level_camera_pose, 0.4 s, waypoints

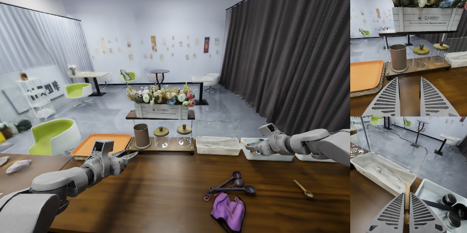R 390 512 616, -21 64 74, 90 -18 40, 11. L -219 448 503, 23 44 87, 97 0 -25, 52. Base. Camera 609, -1 46 89, 100 2 0
R598628404479564574590482540011 L445612376523544587597500475052 B500500500

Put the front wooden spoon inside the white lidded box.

R573630419467567566564464568005
